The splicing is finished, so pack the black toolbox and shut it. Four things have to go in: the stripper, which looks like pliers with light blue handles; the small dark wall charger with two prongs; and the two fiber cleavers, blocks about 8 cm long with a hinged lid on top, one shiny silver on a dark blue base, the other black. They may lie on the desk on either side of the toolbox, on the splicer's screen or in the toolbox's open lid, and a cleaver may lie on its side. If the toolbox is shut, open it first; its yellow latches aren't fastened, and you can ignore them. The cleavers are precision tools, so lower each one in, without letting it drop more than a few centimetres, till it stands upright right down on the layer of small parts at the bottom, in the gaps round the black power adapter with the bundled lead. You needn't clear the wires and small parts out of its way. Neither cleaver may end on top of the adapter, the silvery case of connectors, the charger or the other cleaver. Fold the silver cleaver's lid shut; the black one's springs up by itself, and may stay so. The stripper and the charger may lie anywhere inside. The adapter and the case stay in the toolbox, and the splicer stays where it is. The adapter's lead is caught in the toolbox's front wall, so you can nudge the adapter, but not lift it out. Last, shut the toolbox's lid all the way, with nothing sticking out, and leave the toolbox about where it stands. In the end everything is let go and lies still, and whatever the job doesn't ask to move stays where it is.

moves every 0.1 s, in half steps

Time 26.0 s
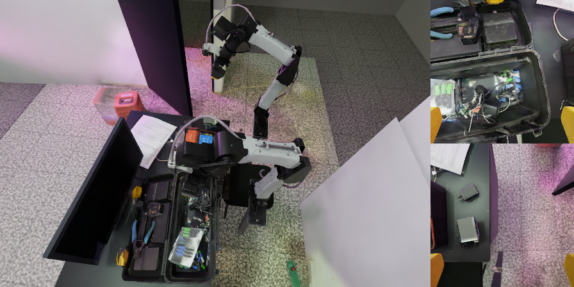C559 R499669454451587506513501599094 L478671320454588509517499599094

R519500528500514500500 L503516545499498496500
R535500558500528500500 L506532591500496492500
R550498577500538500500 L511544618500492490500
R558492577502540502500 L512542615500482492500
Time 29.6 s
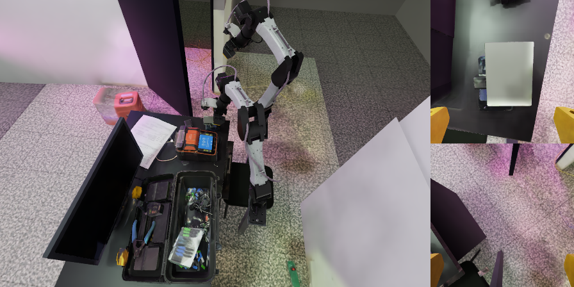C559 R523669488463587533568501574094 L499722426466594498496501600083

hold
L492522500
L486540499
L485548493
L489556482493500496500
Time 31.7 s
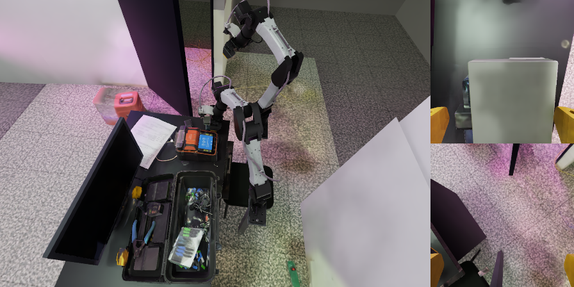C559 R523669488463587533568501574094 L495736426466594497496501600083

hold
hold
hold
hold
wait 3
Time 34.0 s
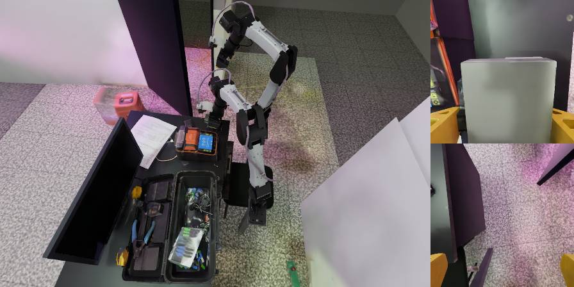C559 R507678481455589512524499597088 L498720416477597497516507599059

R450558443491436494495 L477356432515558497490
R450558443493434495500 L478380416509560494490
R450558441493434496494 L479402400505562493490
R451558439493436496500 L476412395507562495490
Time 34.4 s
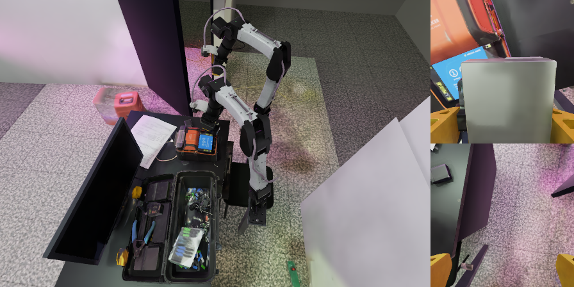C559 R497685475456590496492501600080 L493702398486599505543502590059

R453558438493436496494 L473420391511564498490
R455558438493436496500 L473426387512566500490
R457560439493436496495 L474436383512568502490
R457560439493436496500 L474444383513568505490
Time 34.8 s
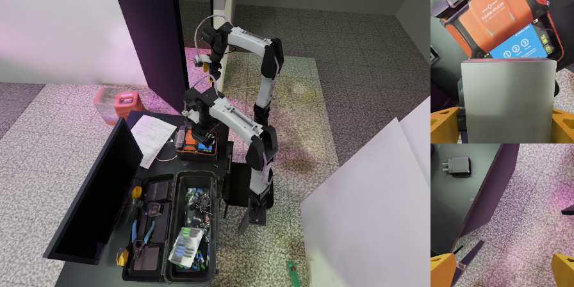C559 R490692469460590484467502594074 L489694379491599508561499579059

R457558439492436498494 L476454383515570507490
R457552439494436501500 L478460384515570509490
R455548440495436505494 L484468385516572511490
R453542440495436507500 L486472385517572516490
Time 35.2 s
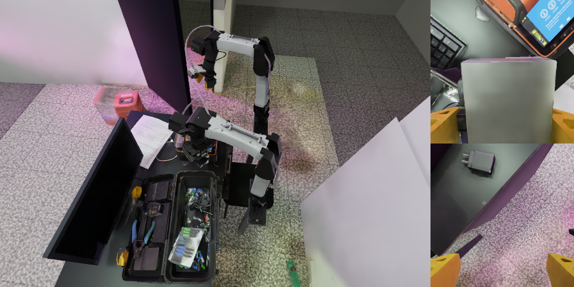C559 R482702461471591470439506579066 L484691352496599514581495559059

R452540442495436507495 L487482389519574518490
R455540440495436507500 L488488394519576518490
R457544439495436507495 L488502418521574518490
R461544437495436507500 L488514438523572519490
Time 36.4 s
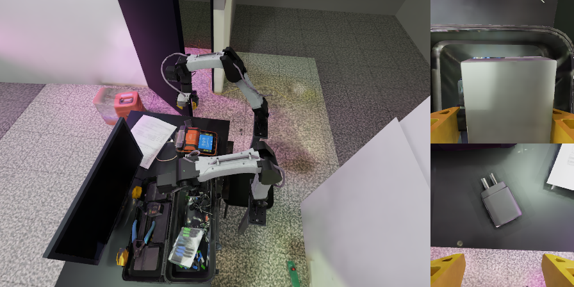C559 R462725442498590456401503510059 L482703326504595530600496501059

R494530456493460503500 L483492513513504509490
R496526460493466503500 L483492513513502507490
R501520465494472501500 L483490513511500506490
R503518472494478499500 L484490511511500506490
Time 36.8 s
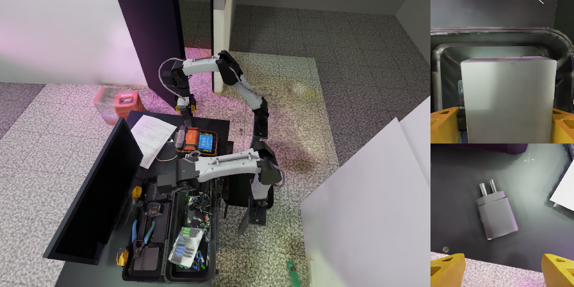C559 R460729438503590456400500493059 L482703326504595531600496499059

R507514477495484497500 L484490509509500506490
R508510479495488497500 L484490507507500505490
R510508482495490497500 L487490504505500505490
R510508482495492495500 L489490502501500506490
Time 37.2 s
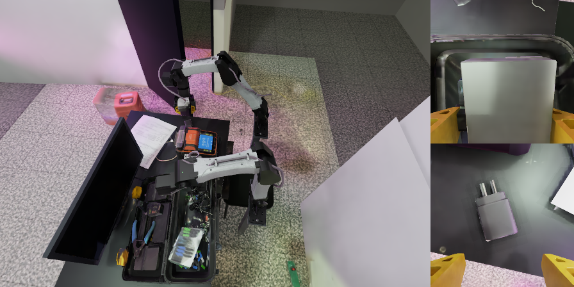C559 R460729438504589456400500491059 L481703327503594535600497499059

R510508480495492495500 L492490500
R510508480495492495500 L496492499
R507506483495494497500 L498494500
R504504489496496497500
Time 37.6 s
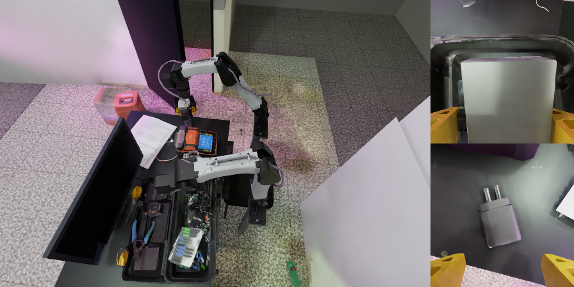C559 R461730436507589455401501488059 L480702327501594535600499499059

R504502493
R501500496
hold
hold
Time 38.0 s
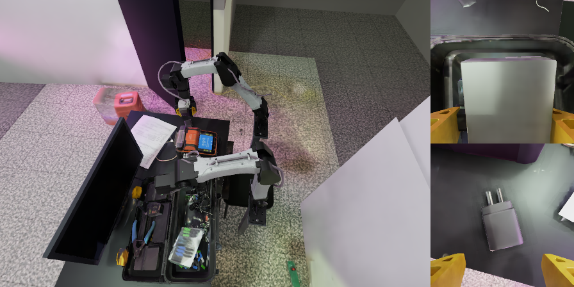C559 R461730436508588454401502487059 L480702327501594535600499499059

hold
hold
L504516501
L506532501499500504490
L510556500
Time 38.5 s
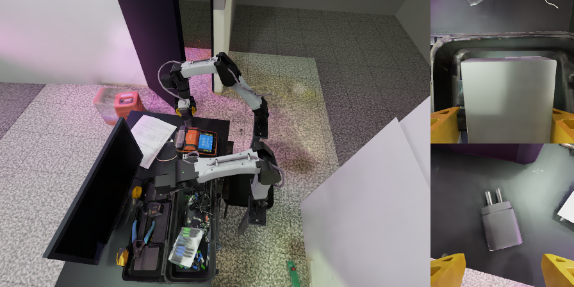C559 R461730436507588454401502487059 L478704327497594535600504499059

L524570503499500494490
L524576503500500492490
L522578502500500492490
L522572500500500492490
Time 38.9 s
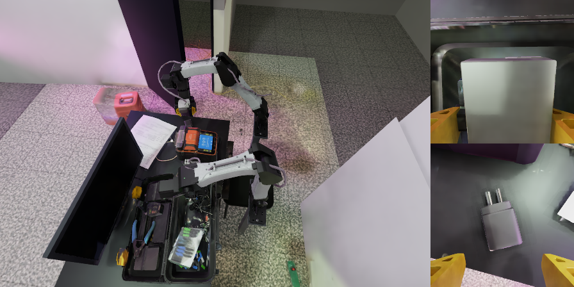C559 R461730436507588454401502487059 L478714327496594534600504499059

L524568501500500492490
R504522489 L522560500500500492490
R508540479500498500500 L522552500500500490490
R515546474 L523542498500500490490
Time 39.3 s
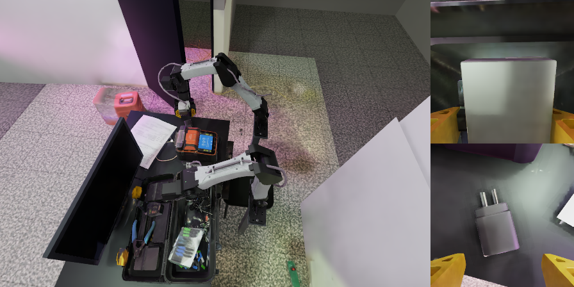C559 R460733434507589454401500485059 L478720327495594534600505499059

R521540476 L521544498500500490490
R516532481 L521546498500500490490
R515528485 L522546500500500488490
R514520489 L524542501500500488490
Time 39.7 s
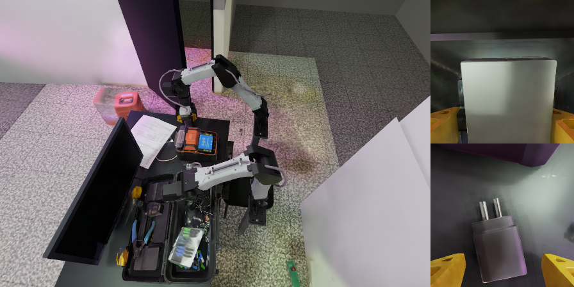C559 R461739431508589454401501484059 L478723327495594534600506499059

R514516491 L523540498500500488490
R512516490 L523538498500500488490
R512518490 L523540498500500488490
R513518488 L523540498500500488490
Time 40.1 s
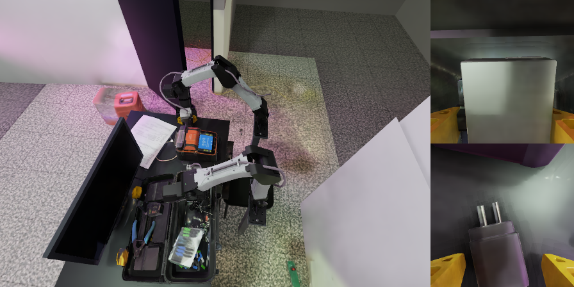C559 R461741430508589454401500484059 L478725327495594534600505499059

R514520489 L523540498500500488490
R514516491 L523538498500500488490
R514512493 L525534499500500490490
R513508496 L525530499500500490490
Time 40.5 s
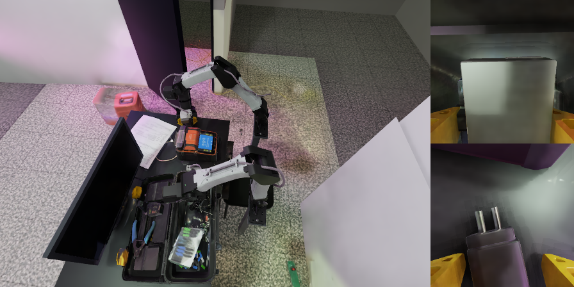C559 R462742429508589454401500484059 L478727327495594534600505499059

R513508496 L525528499500500490490
R513506496 L523526498500500490490
R511506498 L523526498500500490490
R509502498 L519520498502500492490
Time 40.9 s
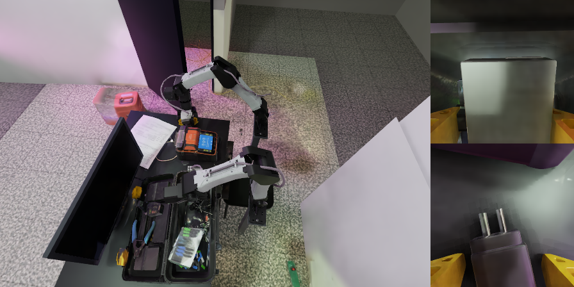C559 R463744429509588454401502485059 L480729327498594535600502499059

R504498499 L513514496
R502496500 L505506497
R498492500
R496492499
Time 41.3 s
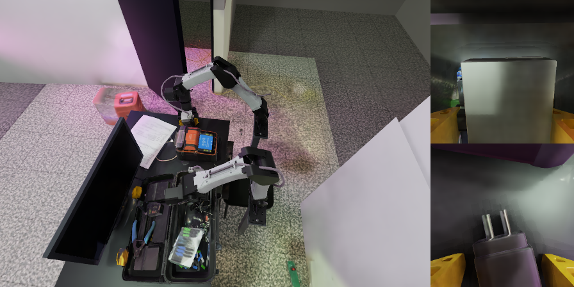C559 R464744429510588454401504486059 L481730327499594535600501499059

R496492499
R498492500
R498492502
R498492502
R498492502
R498492502
R498494500
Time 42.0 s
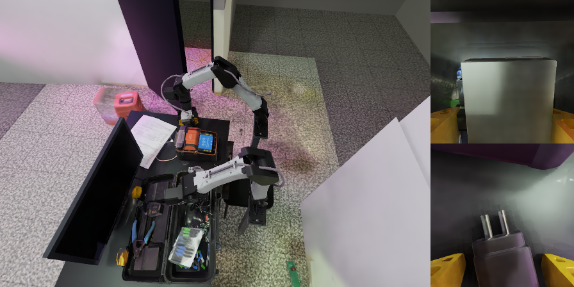C559 R463744428509588454401503486059 L481730326499594535600501499059

hold
hold
hold
hold
R500500500500498502460 L500500500500500500514
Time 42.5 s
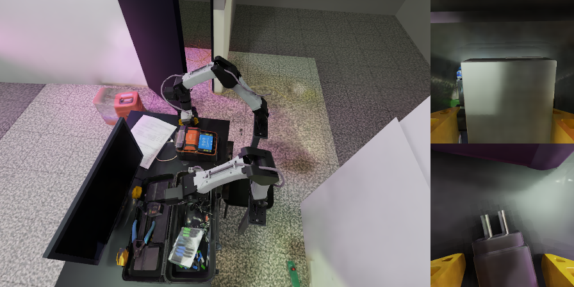C559 R463743428508588454401502486049 L481730326499594535600501499060

R500500500500498502460 L500500500500500500508
R502502500500498500461 L500500500500500498506
R502504502500498500463
R502504502500498500463
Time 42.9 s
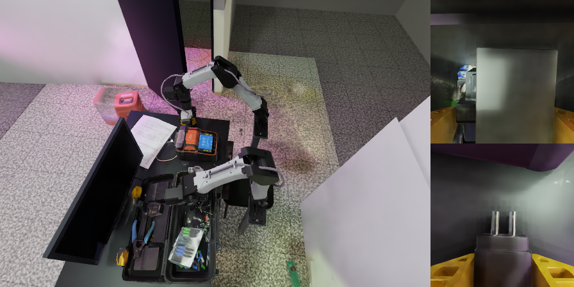C559 R463743428508588454401502486038 L480730327499594535600501499067

R502504502500500500463
hold
hold
hold
R500478502 L496484499
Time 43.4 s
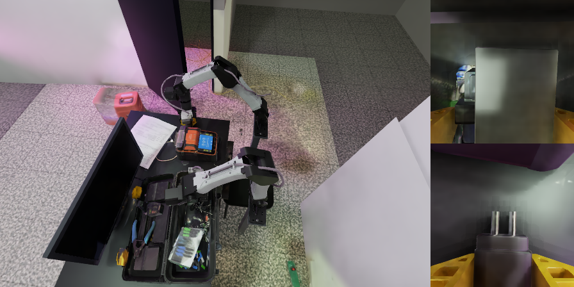C559 R463743428508588454401502486038 L480730327500593535600501499067

R500454502 L496468499
R500422500 L494452499
R492394500500504510490 L494442499
R493366496501510516490 L492424498497500505500
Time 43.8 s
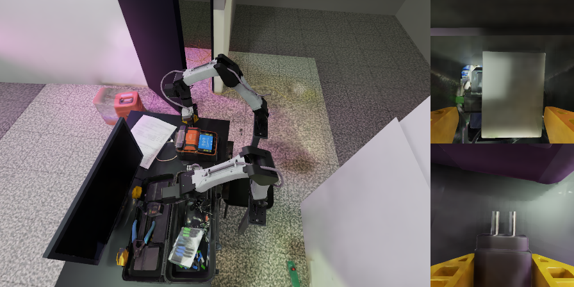C559 R466737428512588453401506486038 L480725327502593536600498499067

R502354492501514516490 L494410499496500507500
R511352478501518515490 L483406493496484509500
R515356464500518512490 L474410487495468507500
R513372433501518506490 L465422481494456501500
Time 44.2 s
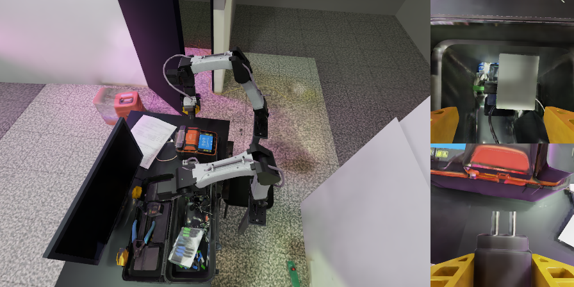C559 R470712425503589454400498491038 L477710326498594535600500506067

R509386412499518504490 L460434478495448497500
R502416388500516498490 L452450476495444493500
R500436378499516494490 L446466473494442487500
R497454371500518492490 L443476470495442485500
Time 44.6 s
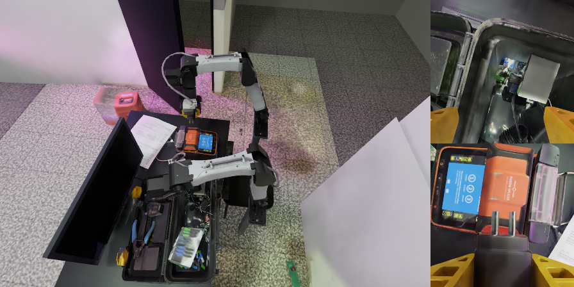C559 R472698406500589455400496492038 L468701323491594533595499530067

R499468371500520490490 L439480468494440487500
R504484378500522488490 L437482467494440489500
R506500387502522488490 L437486467496440489500
R503510403502522490490 L437488469496440489500
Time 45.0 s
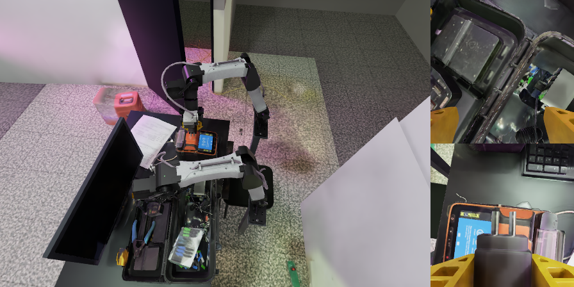C559 R475694384500588453400498495038 L457698319486594529584496554067

R503512413502520492490 L437492469496440489500
R501514431502520492490 L437494469496438491500
R501516443504518491490 L439496470495438493500
R500518461504516491490 L443498470495438493500
